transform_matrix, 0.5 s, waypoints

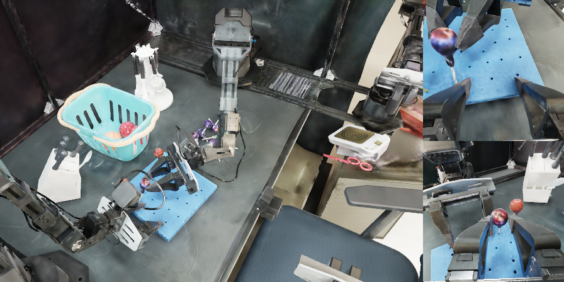R -57 140 80, 58 81 -8, 81 -59 -2, 23. L -87 189 24, -24 -79 -57, -95 30 -2, 63. Camera -426 516 782, 31 -60 -73, -89 -46 1
right matrix: 0.064 0.809 0.585 -0.057 0.050 -0.588 0.807 0.140 0.997 -0.023 -0.078 0.080; gripper: 0.023
left matrix: -0.184 -0.953 -0.240 -0.087 -0.536 0.302 -0.789 0.189 0.824 -0.017 -0.566 0.024; gripper: 0.063

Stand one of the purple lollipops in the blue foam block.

right matrix: 0.250 0.798 0.549 -0.045 0.295 -0.602 0.742 0.157 0.922 -0.023 -0.386 0.076; gripper: 0.000
left matrix: -0.188 -0.956 -0.227 -0.084 -0.574 0.294 -0.764 0.196 0.797 -0.013 -0.604 0.014
